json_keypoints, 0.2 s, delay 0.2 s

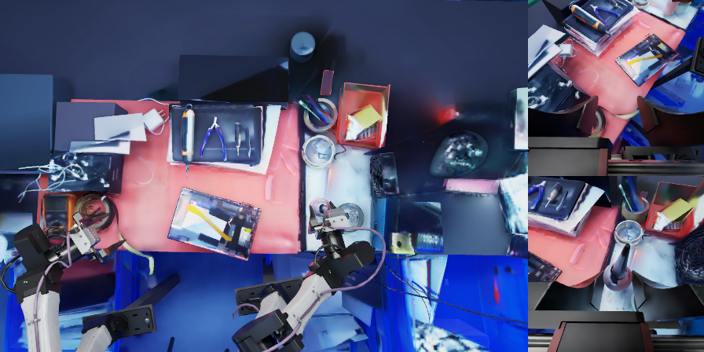R 236 -415 83, 94 3 -33, 3 -100 -1, 54. L 281 147 158, 38 -82 -43, -91 -42 2, 79. Camera 269 -254 1273, 7 -1 -100, -18 -98 0
{"right": {"points": [122.9, -418.7, 122.8, 235.1, -378.0, 83.9, 237.3, -451.6, 83.1]}, "left": {"points": [235.8, 245.7, 209.8, 235.8, 126.1, 159.1, 325.9, 168.2, 157.4]}}

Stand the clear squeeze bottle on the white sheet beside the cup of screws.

{"right": {"points": [121.5, -421.5, 117.3, 233.8, -404.1, 75.5, 234.0, -436.6, 75.0]}, "left": {"points": [235.9, 245.7, 209.8, 235.5, 125.9, 159.2, 326.3, 168.3, 157.5]}}
